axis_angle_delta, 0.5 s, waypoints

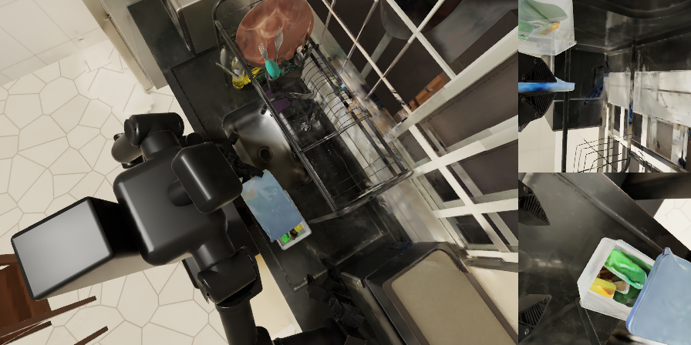R 259 -398 161, 4 54 -84, 84 44 33, 80. L 253 47 171, 58 -81 2, 4 5 100, 10. Camera 118 -183 1310, 12 21 -97, 87 -49 0

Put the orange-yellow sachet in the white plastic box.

right position: 0.0 0.0 0.0; gripper: 8.0
left position: 2.6 -6.1 -3.1; rotation: -0.48 -0.26 -0.84 3.0; gripper: 0.0
